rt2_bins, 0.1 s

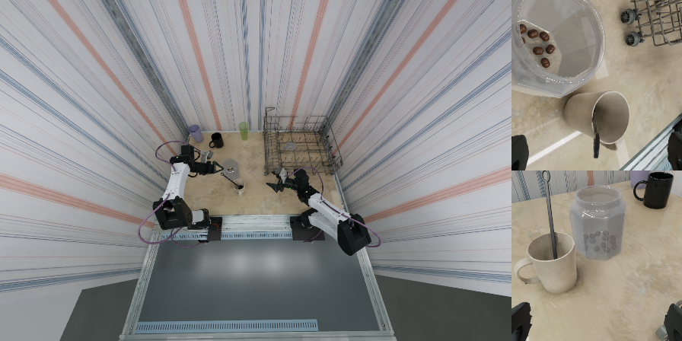R 220 -87 178, 42 86 -28, 90 -44 -1, 80. L 266 221 206, 28 -66 -70, -23 -75 62, 79. Camera -167 -2 954, 49 0 -87, -1 -100 -1

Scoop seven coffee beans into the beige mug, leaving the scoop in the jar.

0 128 128 128 128 128 128 30 125 124 121 127 128 128 69
